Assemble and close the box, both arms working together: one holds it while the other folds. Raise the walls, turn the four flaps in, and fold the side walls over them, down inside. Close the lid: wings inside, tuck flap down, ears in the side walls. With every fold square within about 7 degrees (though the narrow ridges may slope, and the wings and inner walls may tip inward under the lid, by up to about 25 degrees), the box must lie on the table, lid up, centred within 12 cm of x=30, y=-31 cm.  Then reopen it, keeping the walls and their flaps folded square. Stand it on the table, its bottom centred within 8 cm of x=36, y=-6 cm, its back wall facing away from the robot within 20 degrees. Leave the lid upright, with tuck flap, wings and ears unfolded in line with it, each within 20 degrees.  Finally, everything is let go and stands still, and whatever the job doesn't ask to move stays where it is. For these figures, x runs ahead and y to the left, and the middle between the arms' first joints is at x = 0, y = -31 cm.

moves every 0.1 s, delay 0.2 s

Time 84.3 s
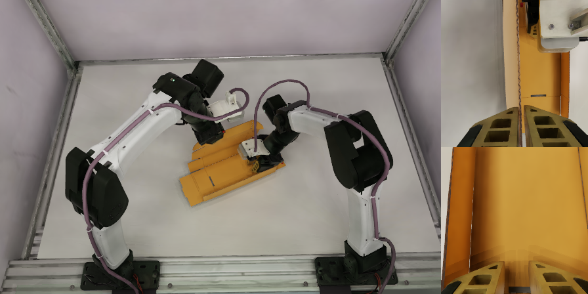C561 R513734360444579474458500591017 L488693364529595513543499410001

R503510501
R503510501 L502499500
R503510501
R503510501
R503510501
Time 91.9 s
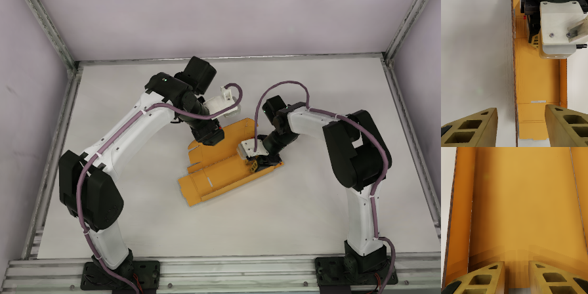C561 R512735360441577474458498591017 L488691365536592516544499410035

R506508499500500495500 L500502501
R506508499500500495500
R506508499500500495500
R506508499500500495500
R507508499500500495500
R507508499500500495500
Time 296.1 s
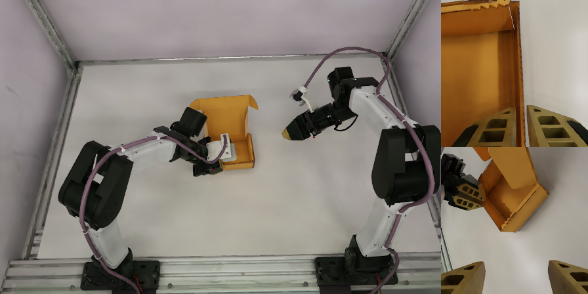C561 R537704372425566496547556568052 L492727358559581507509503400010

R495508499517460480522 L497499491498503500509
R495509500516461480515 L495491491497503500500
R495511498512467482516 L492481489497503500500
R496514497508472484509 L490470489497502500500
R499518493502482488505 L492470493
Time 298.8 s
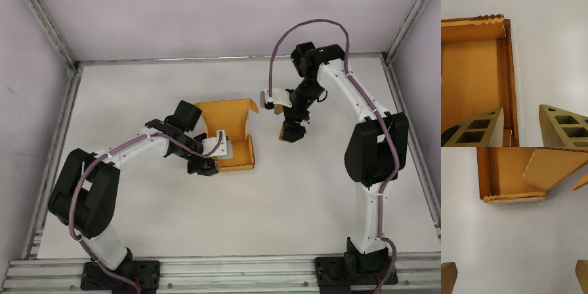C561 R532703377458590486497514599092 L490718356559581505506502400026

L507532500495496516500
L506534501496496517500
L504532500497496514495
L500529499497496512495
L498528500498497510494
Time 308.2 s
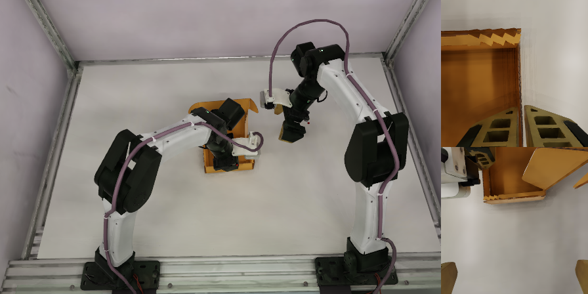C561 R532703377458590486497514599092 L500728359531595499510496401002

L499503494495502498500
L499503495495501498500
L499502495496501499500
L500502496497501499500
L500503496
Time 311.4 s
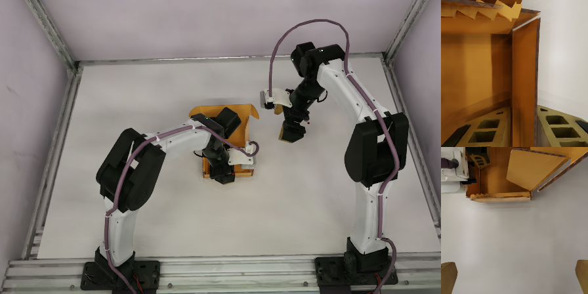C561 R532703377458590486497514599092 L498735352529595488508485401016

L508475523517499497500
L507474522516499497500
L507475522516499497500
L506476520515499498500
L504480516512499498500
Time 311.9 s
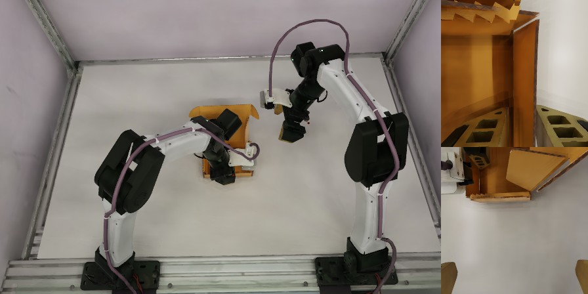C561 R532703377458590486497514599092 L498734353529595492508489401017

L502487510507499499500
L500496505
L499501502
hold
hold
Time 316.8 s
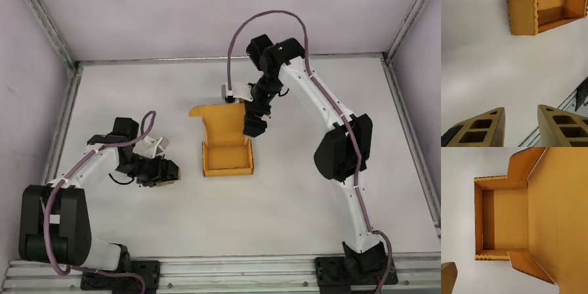C561 R506697378456588486496514599093 L461716342568573502573432498023

R497518495492500497500 L500504498498497496500
R497518496493500497500 L500504498498498496500
R498517496493500498500 L500504498499499497500
R499511496495500498500
R500504498
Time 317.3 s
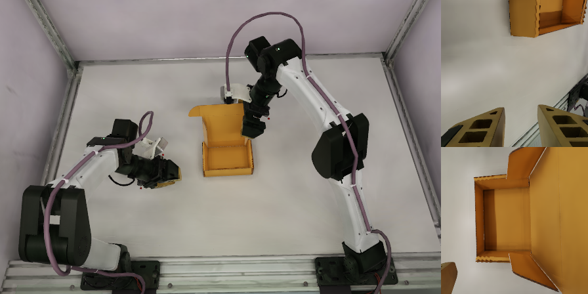C561 R506699378456588484496517599093 L461716342570571503571430503023

hold
hold
hold
hold
hold
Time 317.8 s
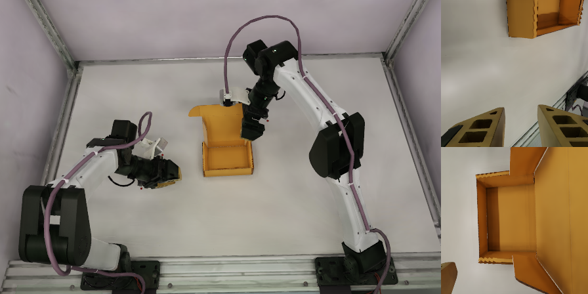C561 R506702377458588480497521598093 L462716342571570504570428503023

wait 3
R497500493504500500500
R494500485507499500500
R494499483512499501500
R494487490520500503500
R496489496523500503500
R498490504525501503500
R499490503523502503500
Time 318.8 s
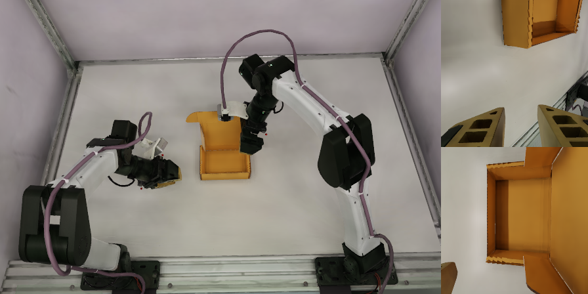C561 R505706367460589479495520598093 L462716342571570504570428503023

R499490498521502503500
R499491492517503502500
R499492489515503502500
R499494490513503503500
R500496490512503503500
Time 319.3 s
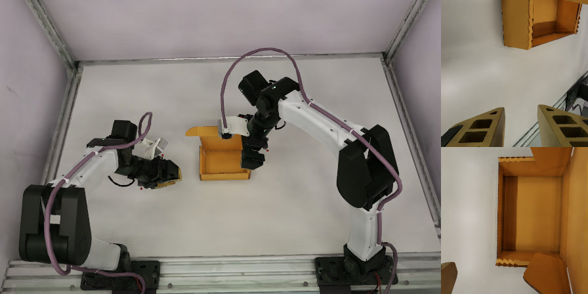C561 R505708359460591489494509599093 L462716342571570503570428503023

R500499493512503503500
R499500496512503503500
R499497501512503504500
R498495505512503504500
R498494508512503504500
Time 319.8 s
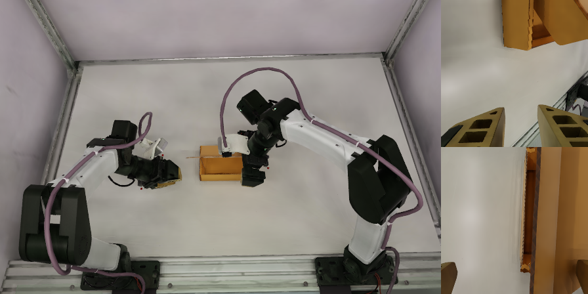C561 R506713349461592490494508599093 L462716342571570503570428503023

R498494508511502504500
R499494507511502504500
R500492508511502504500
R499492508511502504500
R499491509511502504500
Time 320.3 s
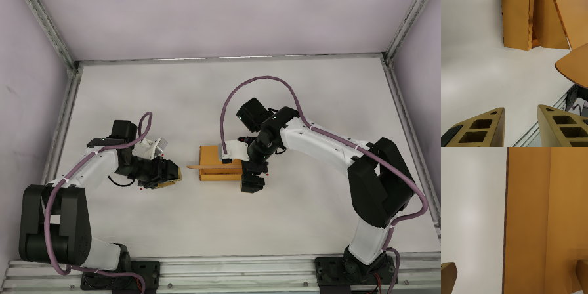C561 R505716347461591491494507600093 L462716342571570503570428503023

R499493508511502503500
R499492509510502503500
R499490510510502503500
R499488512510502503500
R500488511510502503500
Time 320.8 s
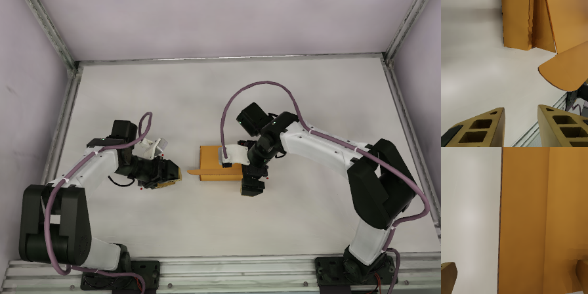C561 R505718346460591492494507600093 L462716342571570503570428503023

R500488511510502503500
R500489510509502503500
R499491508507501503500
R499497505504501501500
R500501502
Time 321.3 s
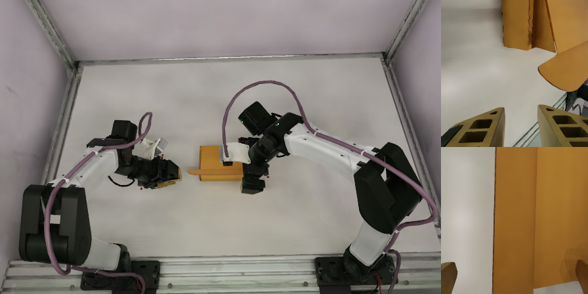C561 R505715348458591498496500600093 L462716342571570503570428503023

hold
hold
hold
hold
R497509496498502500500
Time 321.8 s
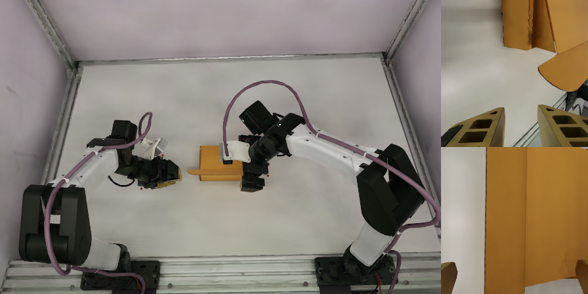C561 R505715349458591502497497600093 L462716342571570503570428503023

R494517493497504500500
R490522491497504500500
R487522493499503500500
R488520498
R491520501
R496519503 L505500506500501500506
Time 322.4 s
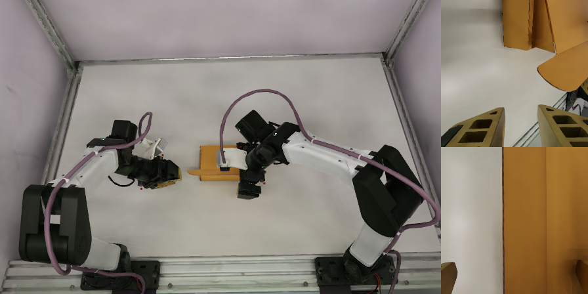C561 R503719345457590501499498600093 L462716342571570503570429503023

R498518503 L510500511501502500506
R499516502 L513499515501503500500
R499514501 L514494518503503500500
R500514500498500498500 L515491516504502500500
R501514500497500498500 L514492511503501499500
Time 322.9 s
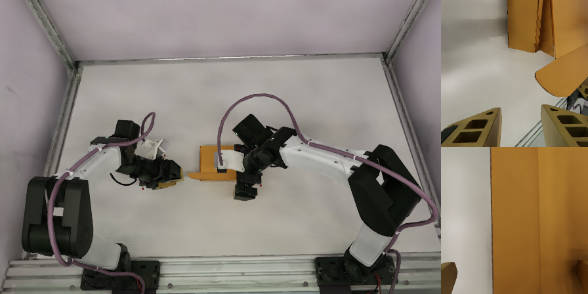C561 R501721346456590503500497600093 L463719343571570501570429504029

R501514499497500498500 L514494507
R501512499497500498500 L514495506
R501506500 L515495506
L515496505
L511497504
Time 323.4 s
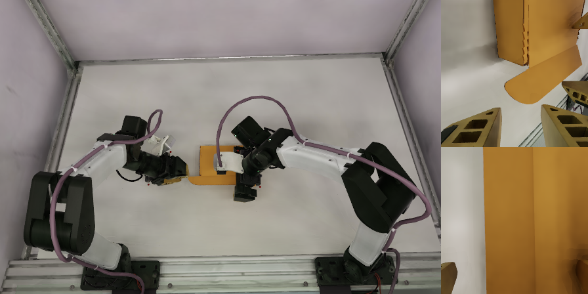C561 R501725346458591501500499600093 L466718345571570501570429502029

L508497504
L505497503
L505497502
L505497502
L505497502
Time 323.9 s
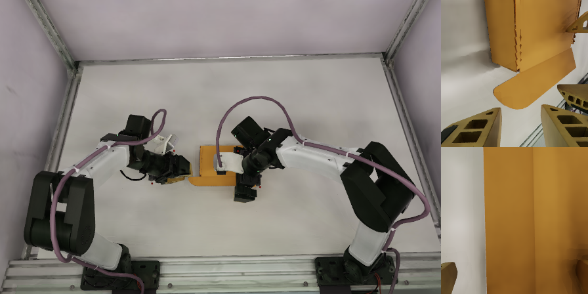C561 R501725346458591501500499600093 L468718346571570501570429502029

R499499499 L504497502
L503497502
L502498503
L501498503
L501498503
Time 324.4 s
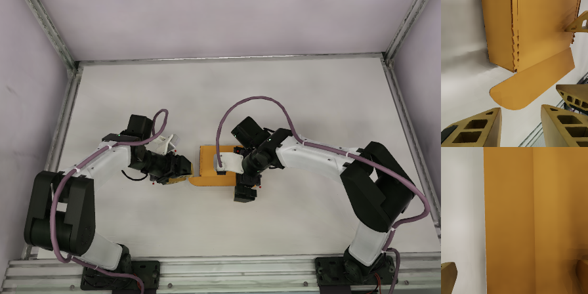C561 R501725346458591501500499600093 L469718346571570501570429502029

L500498502
L500498502
hold
hold
hold
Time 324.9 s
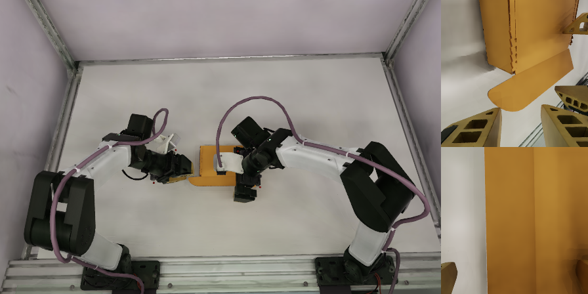C561 R501725345458591501500499600093 L469717346571570502570428502029

hold
R500501501 L505503499
R500503501 L511506499
R500503501 L513510497
R500503501 L511514495
R500502501 L505517494
R500502501 L502518492
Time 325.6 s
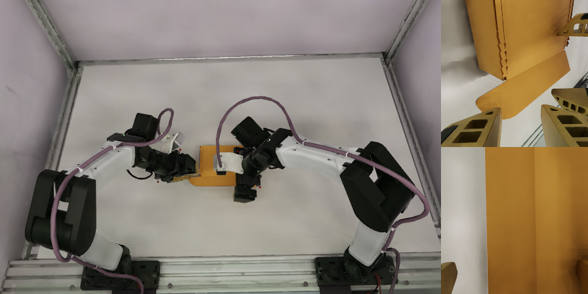C561 R501725345458591500500500600093 L473717347572570502570428499029

R500502501 L501517492
R500502501 L501516492
R500502500 L501513493
R501502500 L501513493
R501502500 L502512493
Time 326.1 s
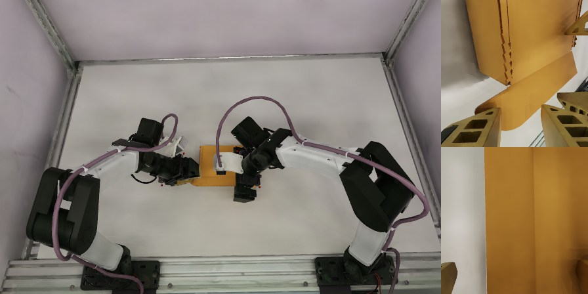C561 R501725346457590501500499600093 L474721346572570502570428500029

R501502499 L503512492
R501502499 L503512491
R502502499 L503511492
R502502499 L502511492
R502502499 L500510493
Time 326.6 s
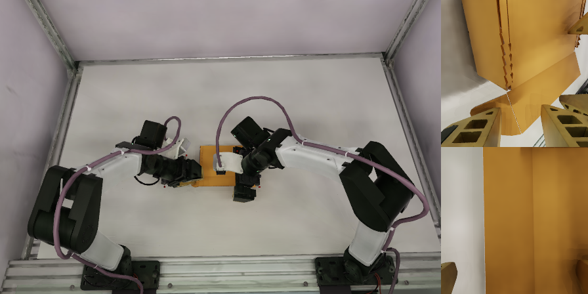C561 R501725346457590501500499600093 L476723346572569503570428499029

R502502499 L499509493
R501502499 L498509493
R502502499 L498509493
R502502499 L498509493
R502502499 L498507494
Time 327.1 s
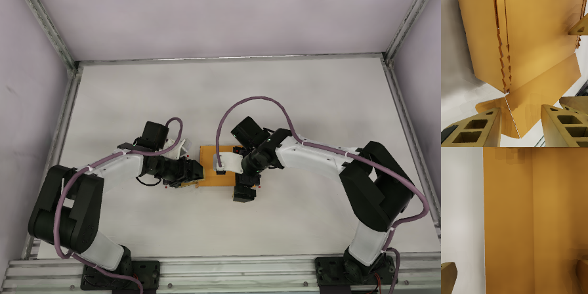C561 R501725346457590501500499600093 L477723345572569503569428500029

R502502499 L499503497
R502501499
R502501498
R502501498
R502501498
R502501498
R501501498
R503495498
R504489499
R507483499
R508477499
R514474499491513502495
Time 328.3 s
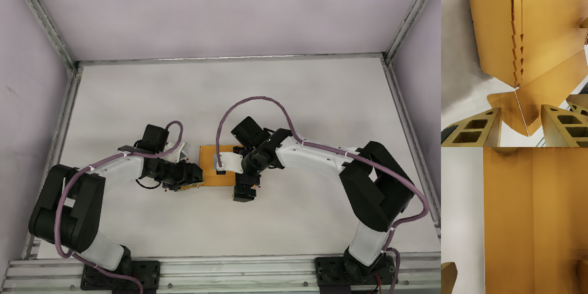C561 R501725346457590501500499600093 L476725344571570502570429502029

R520472500483526505495
R522470501475538509495
R520470500471545512495
R517472497468547514495
R514474496467548514495
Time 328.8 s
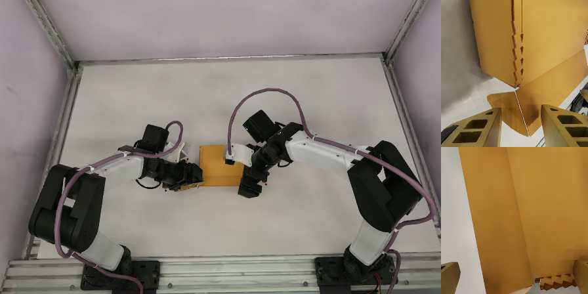C561 R508723347454589497523515596087 L476725344571570502570429502029

R511476497467548515495
R508475500469547516495
R505476504472546516495
R502476510476544516495
R498478513481539515495
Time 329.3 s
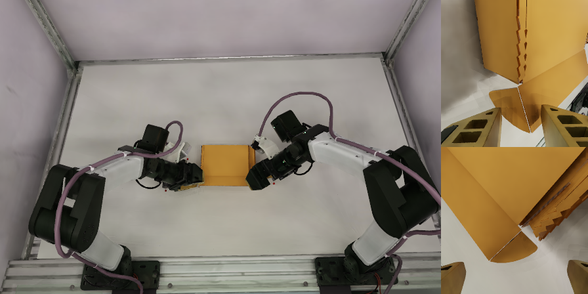C561 R518724344443582490568553551078 L476725344571570502570429502029

R496479515484535514495
R489484514492524512495
R483488512499514510495
R482486512505507509495
R484482514507503508495
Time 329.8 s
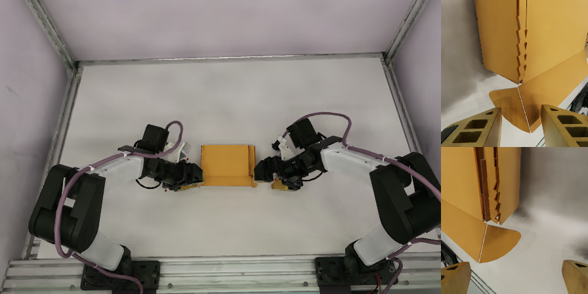C561 R521726343434575494575566500070 L476725344571570502570429502029

R486480513508501507495
R487480512508500506495
R488481510507500505495
R489481509507499505495
R491482509506499504495
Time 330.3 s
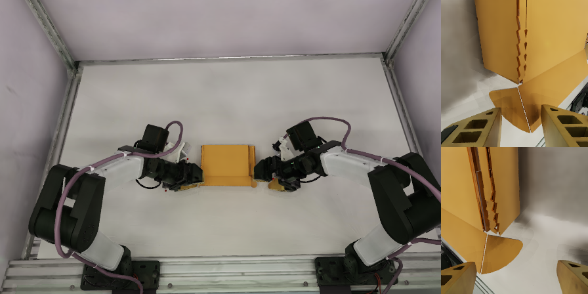C561 R520727344432573498573568496061 L476725344571570502570429502029

R493484509506500504495
R495486508505500503495
R496490506503500502495
R498494504502500501495
R499498502501500500495
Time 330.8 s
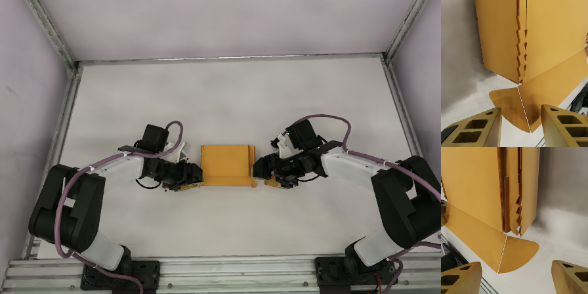C561 R518723345430571501571570499053 L476725344571570502570429502029

R500501500500500500495
R500501500500500500495
R501501500500500500495
R500501500500500500495
R501501500500500500495
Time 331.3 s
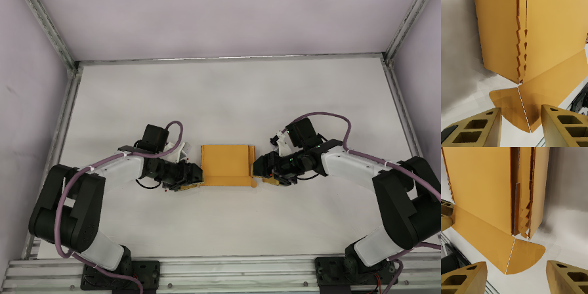C561 R517722346429570502570571500045 L476725344571570502570429502029

R501501500500500500495
R501501499499500500495
R501501499499500499495
R501501499499500499495
hold
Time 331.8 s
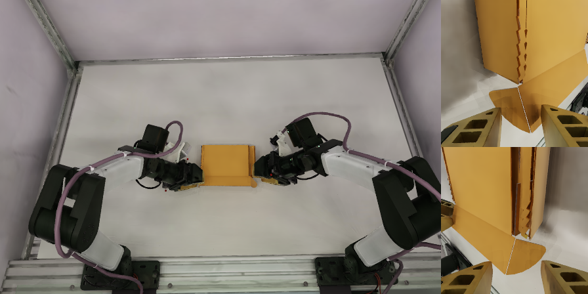C561 R517722346429570502570571500037 L476725344571570502570429502029

hold
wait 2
R507498503499500501500 L495495499
R512495506499501503500 L490490499
R512496513499500507500 L480478495501502499500
R510498519499500510500 L471467492501503498500
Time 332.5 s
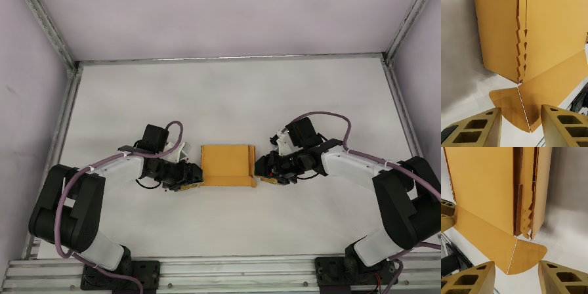C561 R517721347428570502570572500032 L476725343571570501570429501029

R503504522499498512495 L478467491513512503500
R498511523498497513495 L492472488524521508500
R494515520499497510500 L503481485536531514505
R493513518502498507500 L506489487543535520505
R493510513503498505500 L505496490549537524506
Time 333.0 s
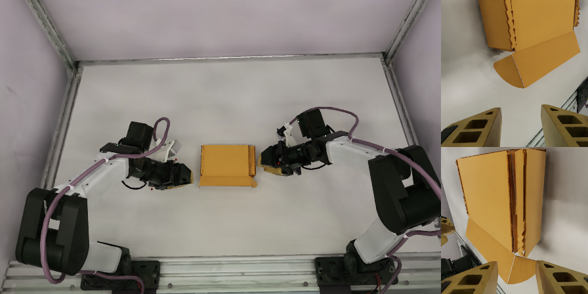C561 R520722354421562502562579496028 L470716340568573504573433484030

R494510509503499504500 L503502494552537526500
R496512506502499503500 L505504502555537527506
R497513504 L507501512558537526505
R498512502 L512500519561537525506
R499511500 L514498523562536523500
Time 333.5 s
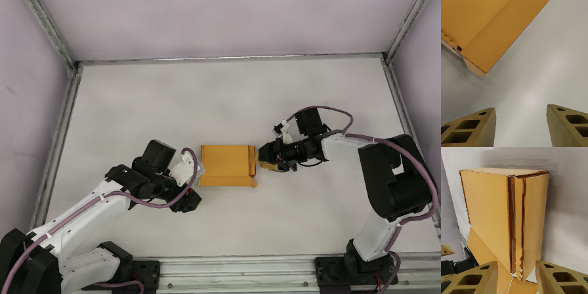C561 R518724358419558502558581499028 L474715330554583516562473427038

R499509499 L517496526562535521506
R500509498 L520492528561534519500
R500510498 L526491535546522512500
R500509498 L532491541532511504500
R500507497 L533493544520502499500
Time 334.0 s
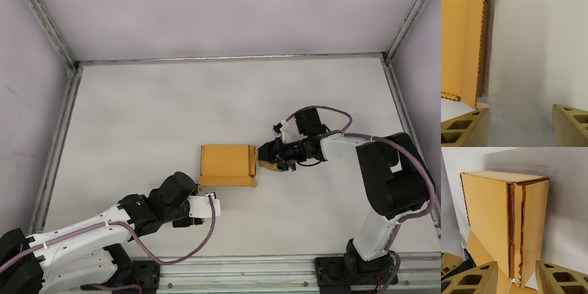C561 R518725359418557503557582500028 L479722329545578543506546411048

R501504497 L533494542514500496500
R501503497 L528483535513499493500
R501503497 L524476530512498491500
R501502497 L517476523510498492500
R501501498 L513479520508498493500
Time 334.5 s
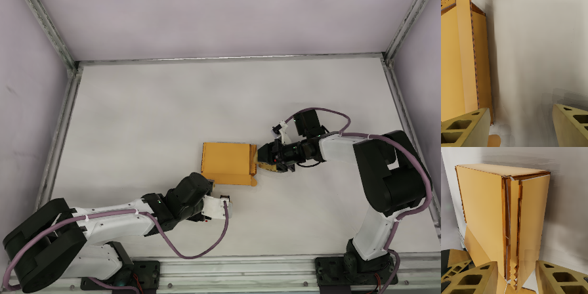C561 R517726359418557502557582500028 L486727336544575550494558419048

L511482518507498494500
L511483517507497494500
L509485516506497495500
L505490511504498497500
L501495506
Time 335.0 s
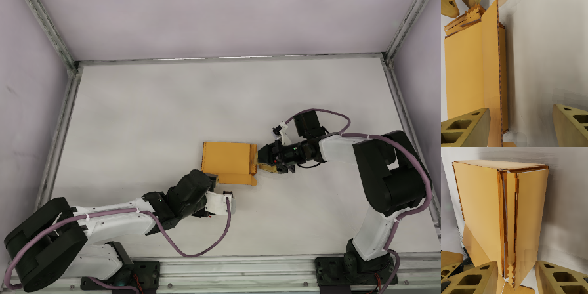C561 R518727359418557502557582499028 L488724339547570553496562421048

L500499502
hold
hold
L499502499
hold
